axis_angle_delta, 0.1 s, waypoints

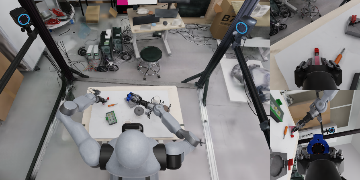R 577 33 200, 52 85 -2, 16 -7 98, 76. L 635 291 21, 41 -30 -86, -57 -82 0, 33. Camera -157 -11 1459, 54 0 -84, -1 -100 0

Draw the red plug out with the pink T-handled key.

right position: 0.0 0.0 0.0; rotation: -0.32 -0.41 -0.86 0.3; gripper: 3.5
left position: 0.0 0.0 -0.1; rotation: 0.57 -0.34 0.75 0.8; gripper: 3.8
